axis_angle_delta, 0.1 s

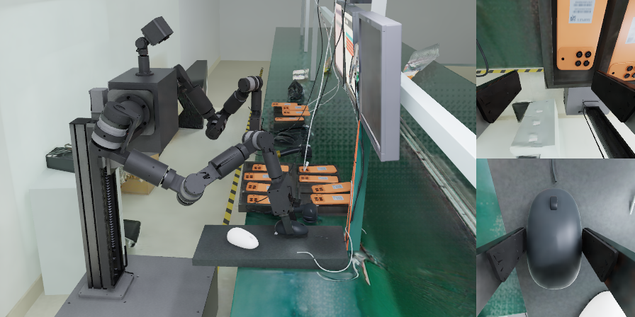R 546 -272 68, 30 -5 -95, -14 -99 1, 61. L 373 413 99, -1 -2 -100, 1 -100 2, 86. Camera 534 -1775 846, -10 93 -34, 99 11 0

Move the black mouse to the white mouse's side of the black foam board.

right position: 0.0 -0.3 -0.1; rotation: -0.09 0.69 -0.71 0.2; gripper: 5.1
left position: 0.0 0.0 0.0; rotation: -0.65 -0.73 0.21 0.1
